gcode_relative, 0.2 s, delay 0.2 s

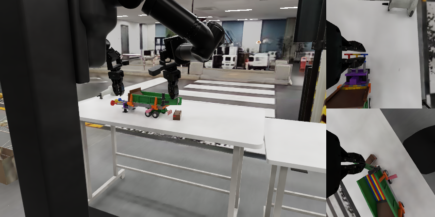R 445 -201 130, 26 0 -96, 50 85 13, 0. L 534 209 94, 18 -2 -98, -8 -100 0, 20. Camera -728 -628 412, 89 37 -27, 39 -92 0

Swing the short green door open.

T1 G91 G1 X6.5 Y11.2 Z0.4
T2 G91 G1 X0.0 Y0.0 Z0.0 A0.0 B0.0 C0.0 S19.8
